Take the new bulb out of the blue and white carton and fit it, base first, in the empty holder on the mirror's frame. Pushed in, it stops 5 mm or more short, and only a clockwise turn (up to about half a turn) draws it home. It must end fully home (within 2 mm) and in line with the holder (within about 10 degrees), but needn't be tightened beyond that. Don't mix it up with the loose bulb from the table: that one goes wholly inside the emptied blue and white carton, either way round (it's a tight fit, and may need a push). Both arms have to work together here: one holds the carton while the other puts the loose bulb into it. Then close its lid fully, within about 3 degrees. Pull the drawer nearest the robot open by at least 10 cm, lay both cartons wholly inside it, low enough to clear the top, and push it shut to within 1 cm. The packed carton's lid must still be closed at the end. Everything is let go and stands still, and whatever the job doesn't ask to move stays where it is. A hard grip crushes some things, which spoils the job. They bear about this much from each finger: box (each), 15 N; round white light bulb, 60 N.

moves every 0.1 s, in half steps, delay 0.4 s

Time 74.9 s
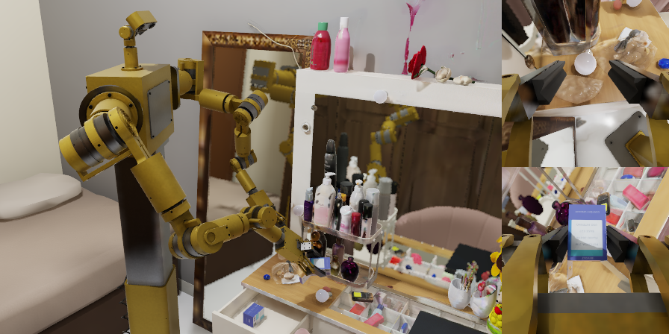C520 R561717588566567534493550414046e460645501 L536731656555570454435500424058e494603675

hold
hold
R491504509507502505500e496502500
R463518532522512518500e481514508
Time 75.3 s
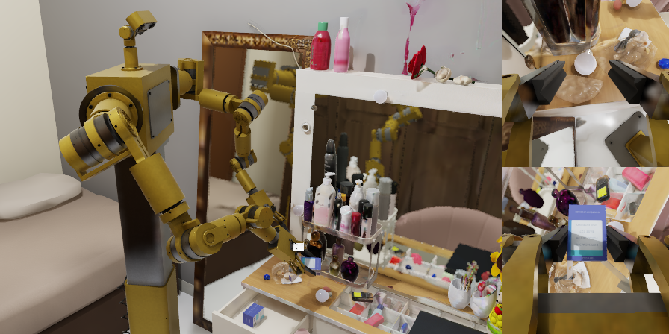C520 R555718588562569537489554417046e459645496 L536731656555570454435500424058e494603675

R432530559542524534500e460530518
R406536582561536548500e436544526
R396534585572548559500e417550530
R397530577577556569500e401550536
R411524557580566572500e391544537
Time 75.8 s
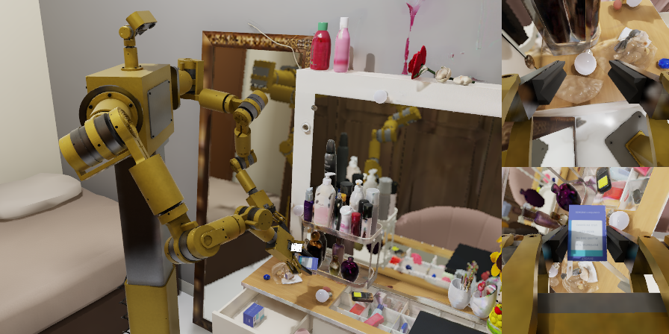C520 R551719593558570541479562424046e456647497 L536731656555570454435500424058e494603675

R430522527578574573500e387538535
R447528497571574569500e389528533
R465534469561570564500e399518530
R473538452550562555500e412510527
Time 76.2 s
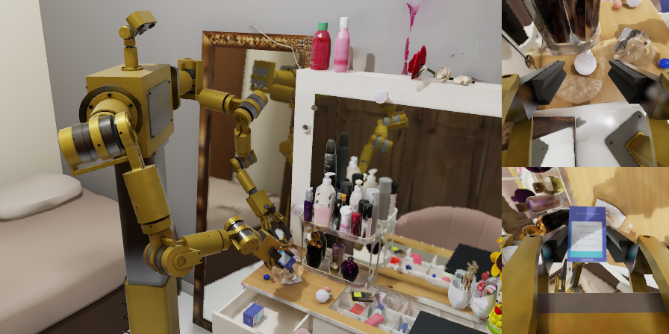C520 R532724609547565559430568481046e440656504 L536731656555570454435500424058e494603675

R481534454536548539500e432504519
R485528467520530524500e457502510
R491514487507512509500e482500504
R496502498
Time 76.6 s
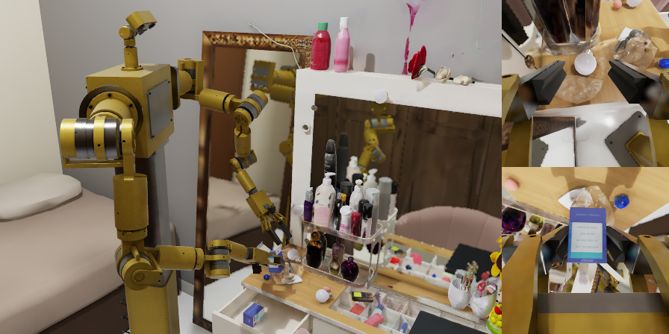C520 R524728607551557565415521549046e420661510 L536731656555570454435500424058e494603675

hold
hold
hold
R500506500e504500502
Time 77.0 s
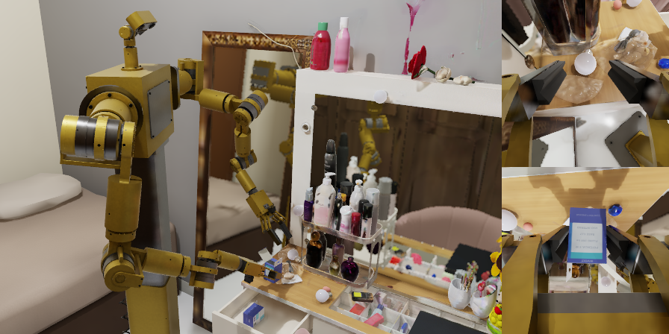C520 R522733602554556562424501565046e411662512 L536731656555570454435500424058e494603675

R502518500e505500510
R502532500500498502500e506500521
R500538500e507498529
R500540500e505498530
R498536500e503498526
R498524500e502498518
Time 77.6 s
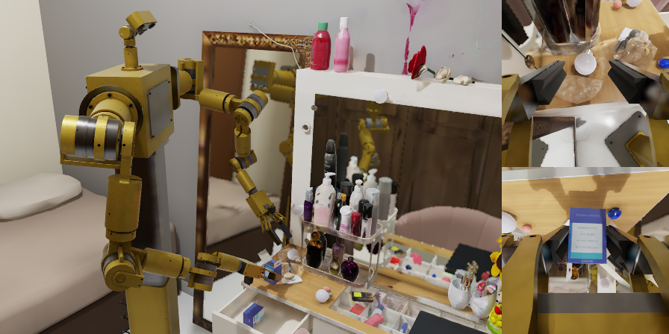C520 R521735602554556563424502565046e411662513 L536731656555570454435500424058e494603675

R500510500e501498508
hold
hold
hold
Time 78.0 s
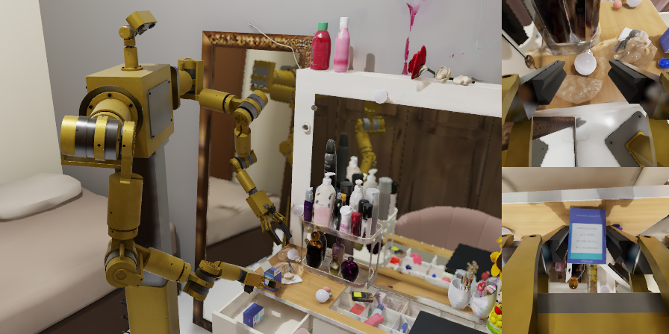C520 R521743601553556563423501564046e412661518 L536731656555570454435500424058e494603675

hold
L506508497e500508504
L517528488e499520508
L528548477e497534514
L533556473e496542519
L532550477e496540519
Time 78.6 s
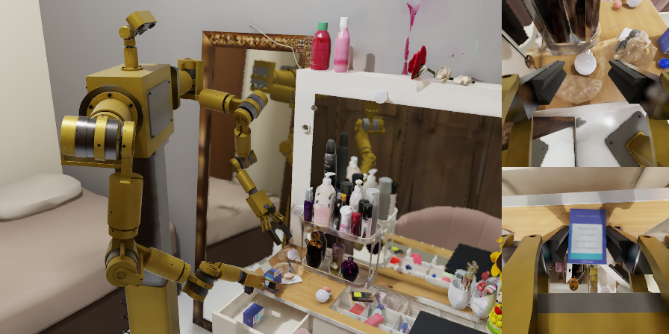C520 R521743601554556563423501564046e413661519 L537731656555570454435500424058e494604675

L520534484e495528513
L507514493e497516506
hold
hold
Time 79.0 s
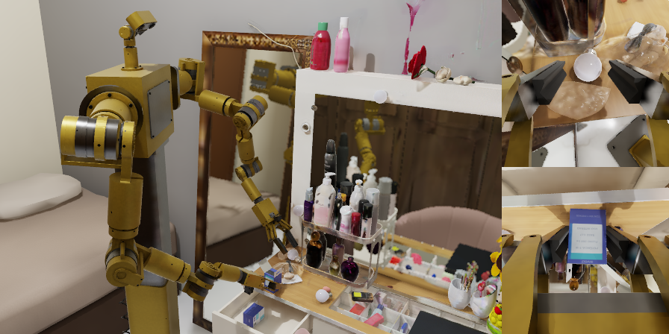C520 R521743601554556563423501564046e413661519 L543740652555570454435501424058e494608677

hold
hold
L500500500498500500487
L500500500500500500487
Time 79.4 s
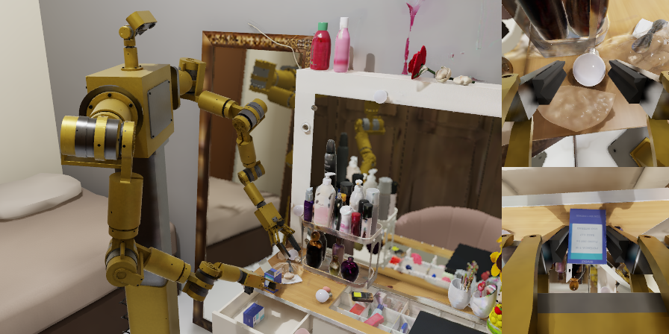C520 R521743601554556563424501564046e413661519 L545743651555569454435501424058e494611679

L500502502500500500491
hold
hold
hold
L500500500500500500489
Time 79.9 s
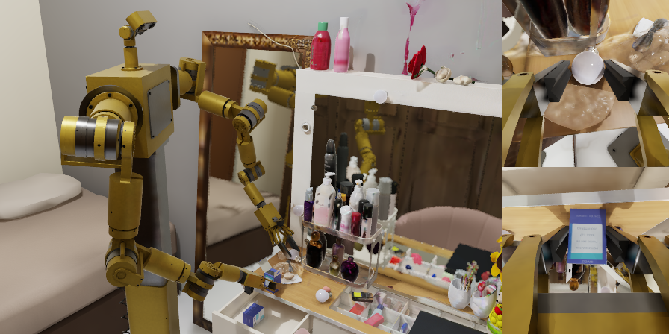C520 R521743601554556563424501564046e413661519 L545744651555570454435500424045e494611679

L500500500500500500489
L500500500500500500492
L500500500500500500494
L500500500500500500494
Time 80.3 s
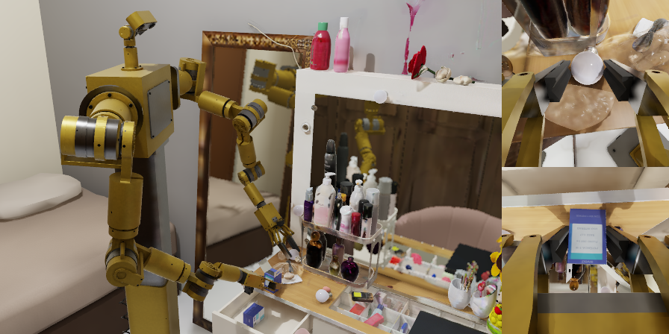C520 R521743601554556563424501564046e413661519 L545744651555569454435500424043e494611679

L500500500500500500494
L500500500500500500504
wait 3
L496482504e501486494
L490442517e508454481
L488408523e511428473
L494418519e508438477
L501458508e503470490
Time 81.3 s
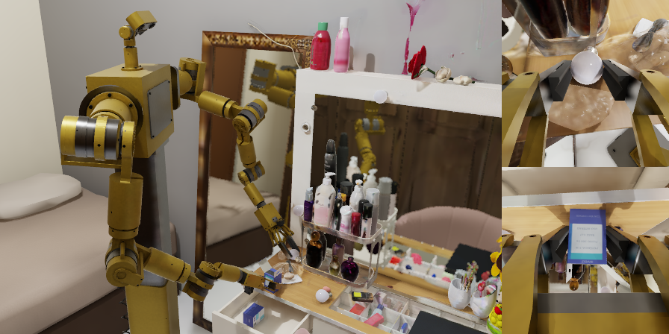C520 R521743601554556563424501564046e413661519 L544743651555570454435500424040e494610678

L502490502
hold
hold
hold
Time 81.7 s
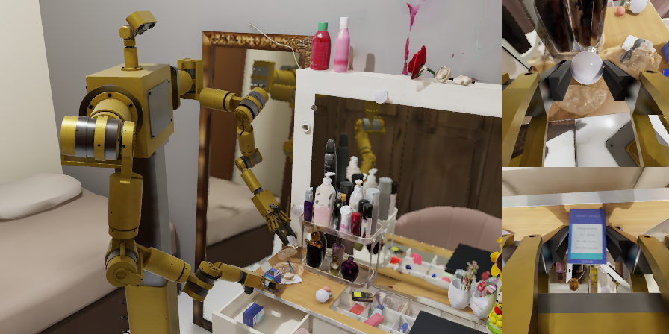C520 R521743601554556563424501564046e413661519 L542729655555569453435500424040e495600675

L500498500498494502500e502496502
L496498498489478513500e511484509
L489496491477460526500e524468520
L484488480468444537500e535454531
L474478462460434546500e542438540
L464460437455430551500e543430550
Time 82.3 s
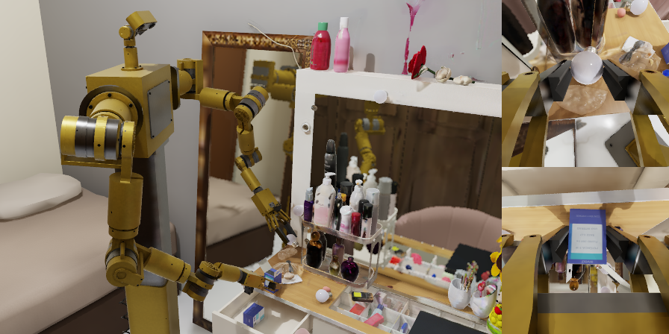C520 R521743601554556563424501564046e413661519 L541729655555570454438497421040e496598675

L456442418451432555500e542426556
L450422400449436555500e536426561
L451408394453446551500e530430559
L452406400458458546500e521440554
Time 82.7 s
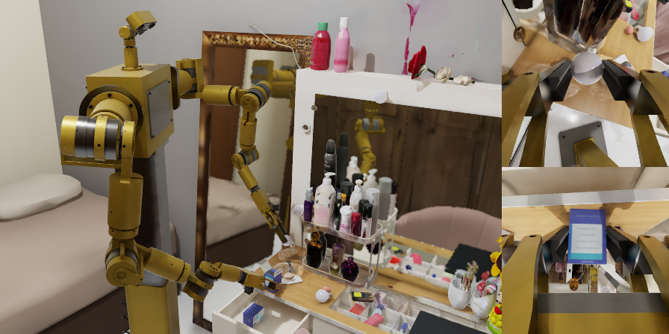C520 R521743601554556563424501564046e413661519 L536727649551576459482463409040e503589682

L464418423469470535500e514454543
L481444452482482520500e509472527
L494476480493494507500e503490512
L500494496
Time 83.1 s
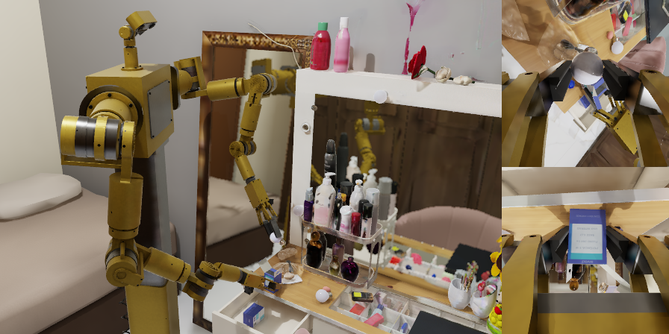C520 R521743601554556563424501564046e413661519 L524711629539579452540439432040e509575692

hold
hold
hold
L503502494496494502500e502508502
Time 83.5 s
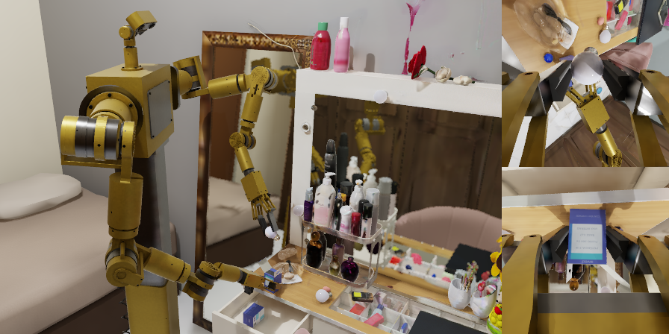C520 R521743601554556563424501564046e413661519 L520702621534578447555438444040e511570698

L507504473489480511500e500522498
L511508451480460520500e497540492
L514512434471442531500e495560486
L507522429464430540500e490572485
L505528433462420546500e486582485
L494538444463414554500e482584486
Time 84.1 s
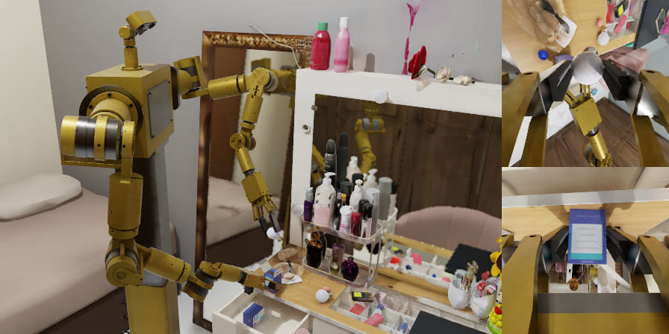C520 R521743601554556563424501564046e413661519 L522702617536576447564438455040e511573697

L488544459463412556500e479582488
L480550476469416553500e477578492
L473550491475428549500e477566494
L472542497482444538500e482550498
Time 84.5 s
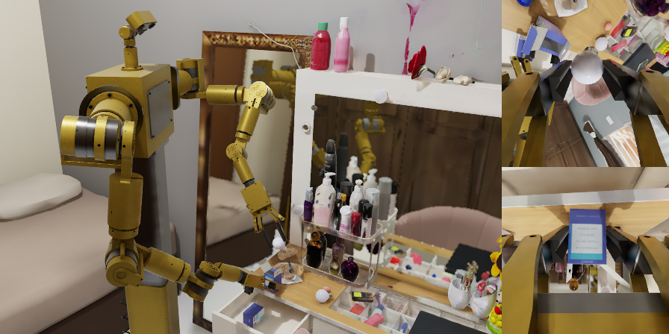C520 R521743601554556563424501564046e413661519 L526706604543575449590459514040e509587695

L482528502492466523500e488532497
L488514499497488510500e494514499
L496502498
hold
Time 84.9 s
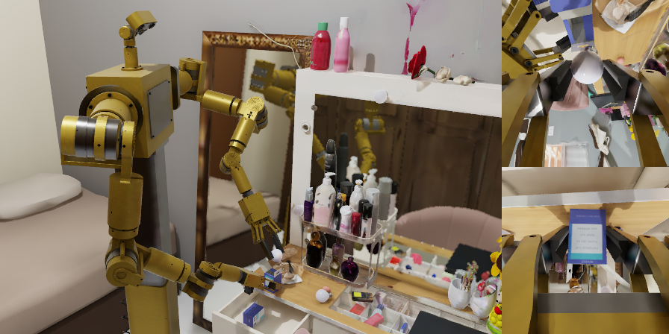C520 R521743601554556563424501564046e413661519 L524715600542580457572499569040e505600693

hold
hold
L496508500
L494514501502500502500
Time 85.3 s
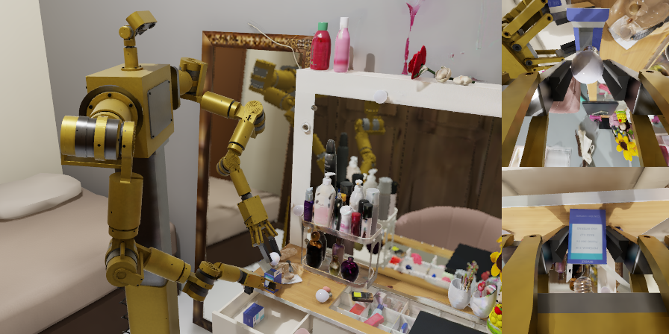C520 R521743601554556563424501564046e413661519 L522717600540582459565506576040e504604693

L494514501
L498510498
L498512500
L498512500
L498512500
L500512500
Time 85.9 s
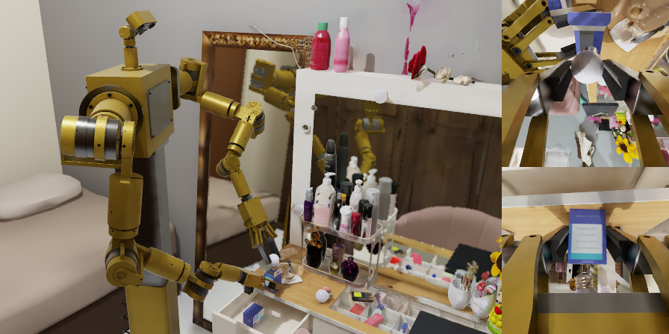C520 R521743601554556563424501564046e413661519 L521719600539583460564506576040e503605692

L500510500
L498508500
L498508500
L498506500
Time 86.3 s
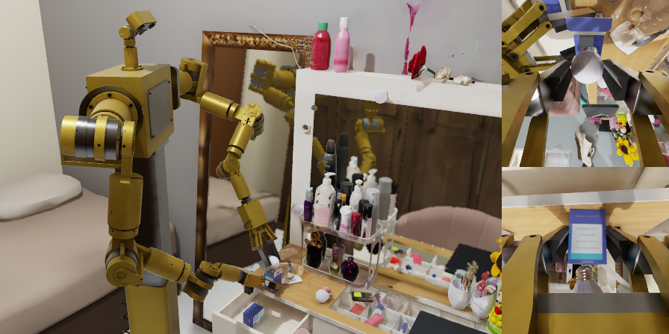C520 R521743601554556563424501564046e413661519 L521721600539583460565506576040e502606692

L500506500
L500506500
L498506500
L498506500
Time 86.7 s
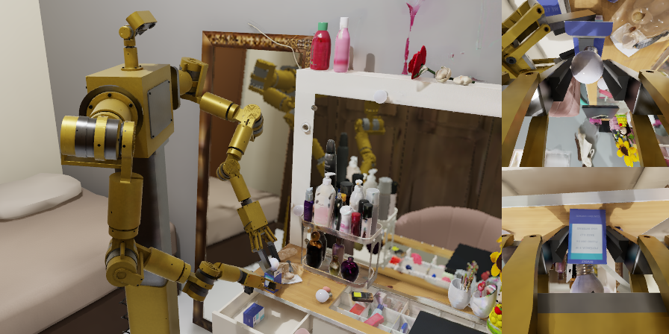C520 R521743601554556563424501564046e413661519 L521723600539583460565506576040e502607692

L500504498
L500504500
L500504500
L500506500
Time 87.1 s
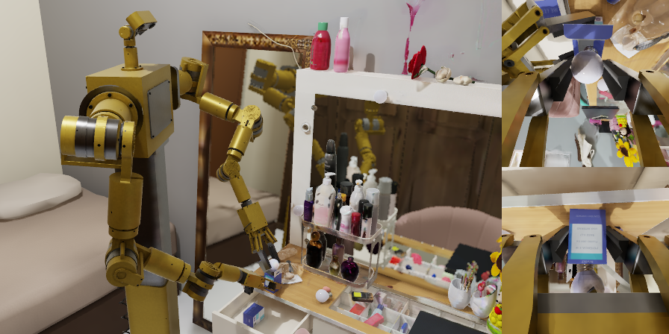C520 R521743601554556563424501564046e413661519 L521724600539583460565506576040e501608692

L500506500
L498506500
L498504500
hold
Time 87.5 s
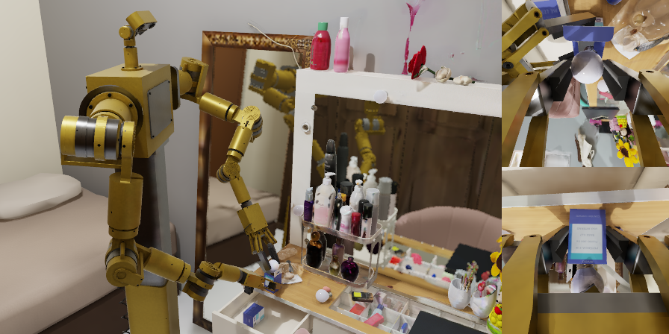C520 R521743601554556563424501564046e413661519 L521725600539583460565506576040e501609692

hold
hold
hold
L500500500500500500514
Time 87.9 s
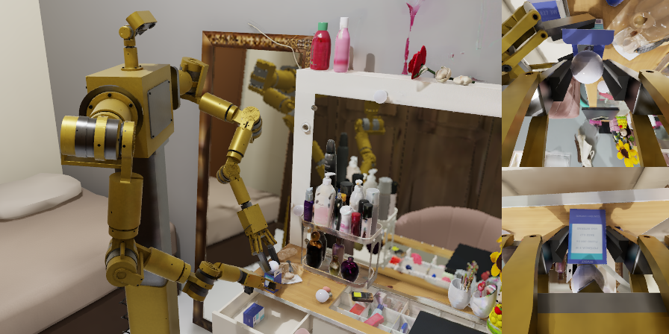C520 R521743601554556563424501564046e413661519 L521726600539583460565506576040e501610692

L500500500500500500514
L500500498500500500511
hold
hold
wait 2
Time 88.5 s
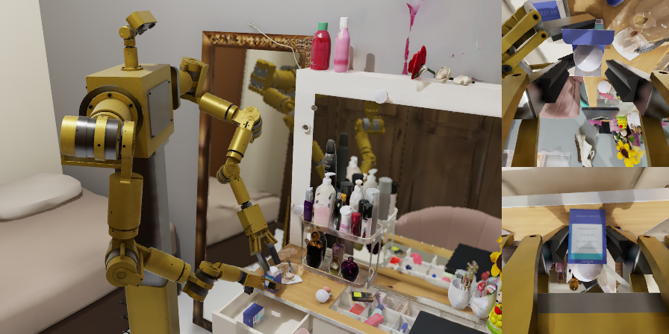C520 R521743601554556563424501564046e413661519 L521726600539583460565506576051e501610692

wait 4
L500492502493500489500
L500484502485500475500
L493490509483500474495
L489494509485500475495
L489492509485498473493
L489490507483500474500
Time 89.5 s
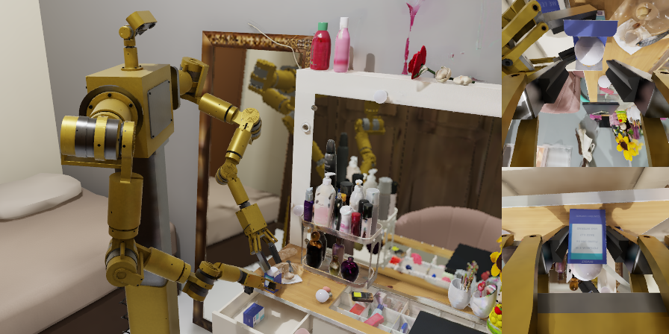C520 R521744601554556563424501564046e413661519 L522724599545578456565505576052e500613693

L489500507491500487500
L493508507
hold
hold
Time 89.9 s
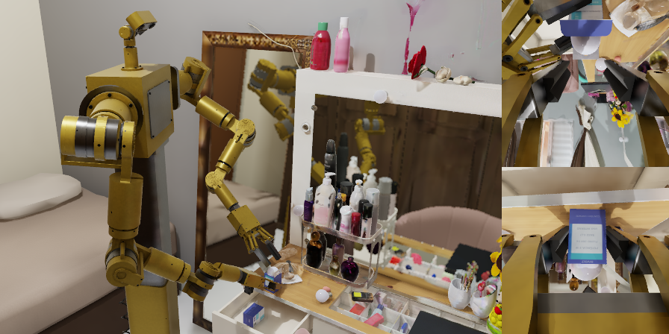C520 R521744601554556563424501564046e413661519 L521720600560561448565501576046e495624697

hold
L502498500500500498460
L502500500500500498460
L500502500500500500468
L498500500500500500488
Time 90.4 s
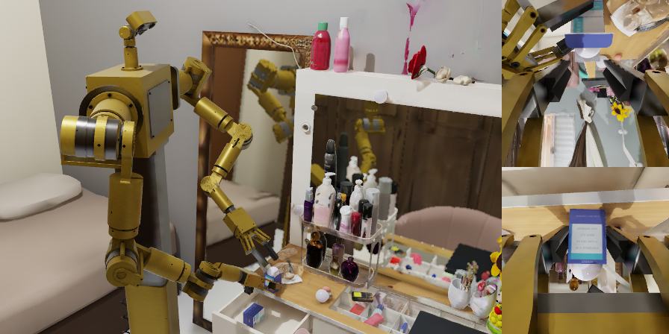C520 R521744601554556563424501564046e413661519 L520721601562558447565501576045e492628698

hold
hold
hold
hold
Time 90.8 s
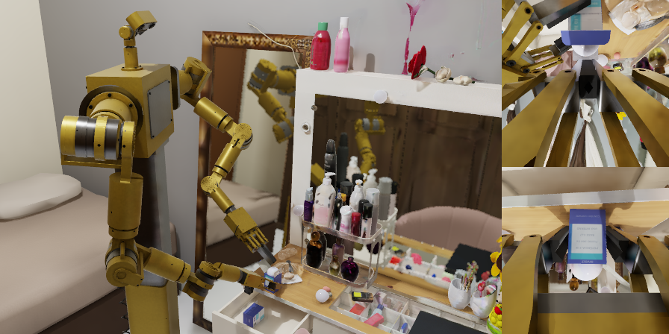C520 R521744601554556563424501564046e413661519 L521721601563557447565500576000e492628698

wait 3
L500508498
L502514498
L500516500
L500514500
L500514500
L500512500
L498512500
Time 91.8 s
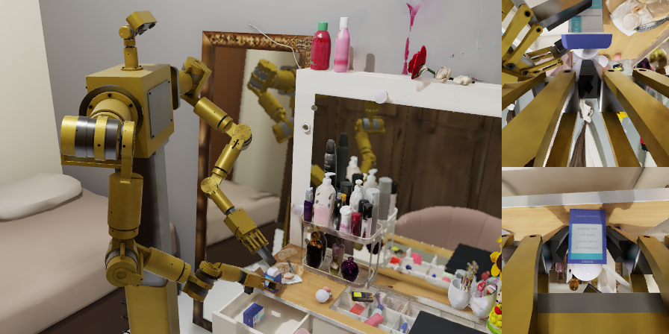C520 R521744601554556563424501564046e413661519 L521722601563557447565500576000e491629697

L498512500
L500510500
L500508500
L500508500
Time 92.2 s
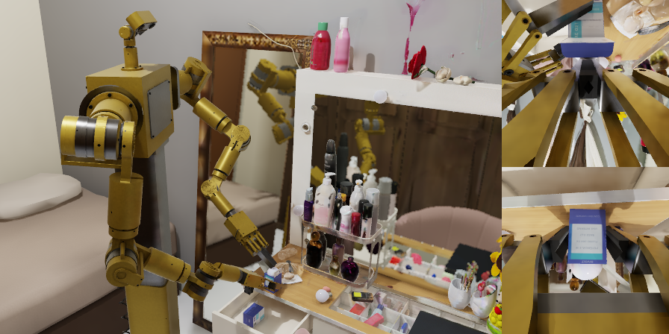C520 R521743601554556563424500565046e413661519 L521724600563556447565500576000e490630697

L500506500
L500506502
L500506500
L498506500
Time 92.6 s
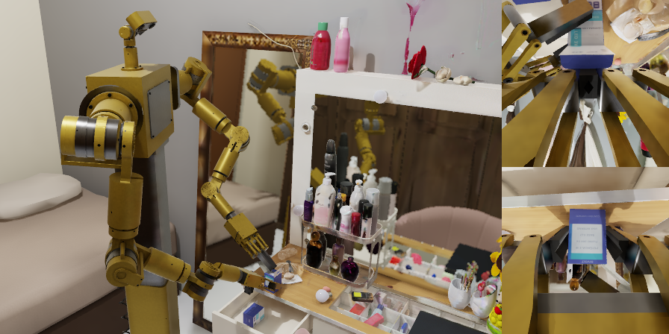C520 R521743601554556563424500565046e413661519 L521727601563557447565500576000e489631697

L498504500
L500506500
L502506500
L500504500
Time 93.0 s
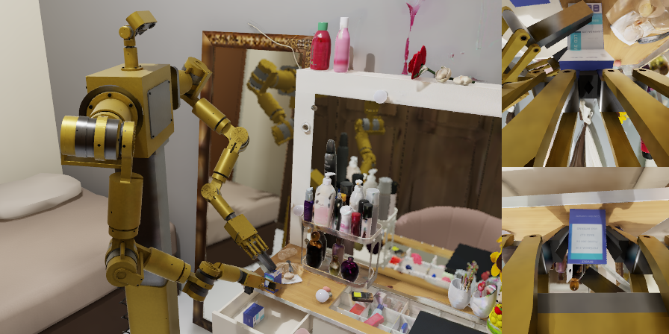C520 R521743601554556563424500565046e413661519 L521728601563557447565500576000e488631697

L500504500
L500506500
L500506500
L498504500
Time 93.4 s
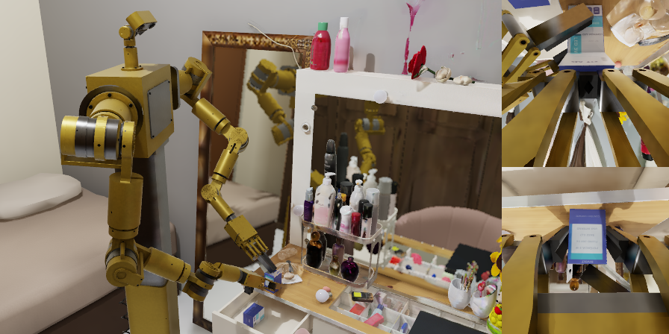C520 R521743601554556563424500565046e413661519 L521729601563557447565500576000e488632697

hold
hold
hold
hold
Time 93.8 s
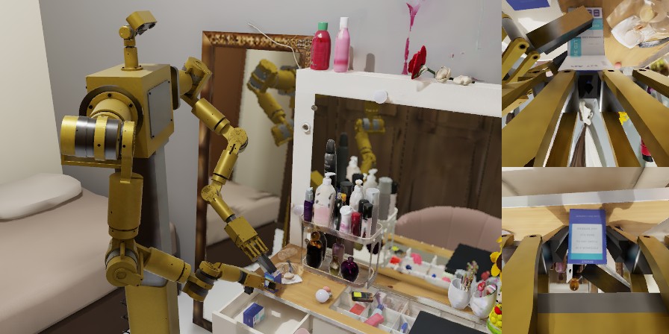C520 R521743601554556563424500565046e413661519 L521730601563557447565500576000e487632696

L492494505e506496503
L476478517e513492509
L455460531e521488514
L446446542e526484520
L446438548e528482521
L456442547e524484520
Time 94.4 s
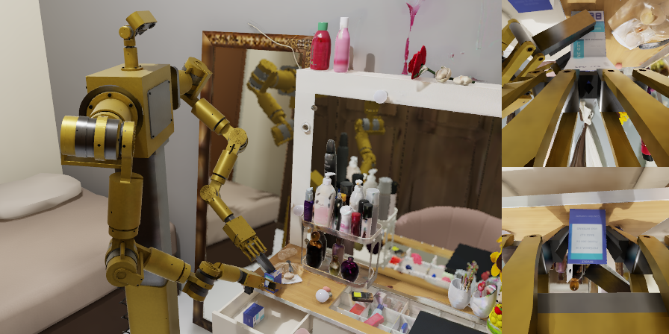C520 R521743601554556563424500565046e413661519 L519729601563557447565500576000e488632697

L475462533e518488514
L491486513e509494507
hold
hold
